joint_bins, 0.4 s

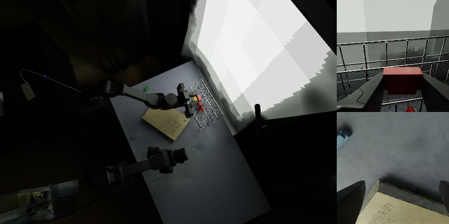R joints -7 92 68 -57 -16 115, 315 -242 93, 16 25 -95, -85 52 0, 68. L joints -33 134 96 25 -24 -5, 584 -52 149, 97 -15 -20, -15 -99 0, 28. Camera 293 -323 1193, 11 24 -96, 91 -42 -1

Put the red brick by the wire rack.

128 128 128 128 128 128 205 128 134 136 126 125 127 0
